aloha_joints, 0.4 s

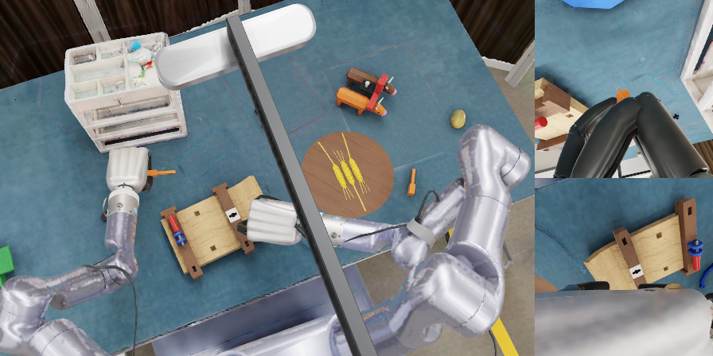R joints 42 -81 0 -117 -84 56 -76, 286 -35 150, 24 19 -95, 25 94 25, 33, tips -14 96 115, -32 119 142, -31 74 86, -43 74 67, -58 71 57. L joints -55 -91 -11 -79 37 50 38, 494 145 77, 1 -50 -86, 95 -27 17, 11, tips 17 98 110, 43 105 137, 34 77 77, 47 83 63, 62 81 51. Camera -24 59 1262, 33 -12 -94, -35 -94 0
[-0.958, -1.594, -0.200, -1.385, 0.646, 0.869, 0.662, 0.11, 0.017, 0.098, 0.110, 0.043, 0.105, 0.137, 0.034, 0.077, 0.077, 0.047, 0.083, 0.063, 0.062, 0.081, 0.051, 0.733, -1.419, 0.005, -2.044, -1.461, 0.970, -1.323, 0.34, -0.014, 0.096, 0.115, -0.032, 0.119, 0.142, -0.031, 0.074, 0.086, -0.043, 0.074, 0.067, -0.058, 0.071, 0.057]

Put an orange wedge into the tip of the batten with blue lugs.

[-0.889, -1.540, -0.102, -1.499, 0.947, 1.011, 0.710, 0.00, 0.017, 0.098, 0.110, 0.043, 0.105, 0.137, 0.034, 0.077, 0.077, 0.047, 0.083, 0.063, 0.062, 0.081, 0.051, 0.733, -1.419, 0.005, -2.044, -1.461, 0.970, -1.322, 0.33, -0.014, 0.095, 0.116, -0.032, 0.119, 0.142, -0.031, 0.074, 0.086, -0.043, 0.074, 0.067, -0.058, 0.071, 0.057]
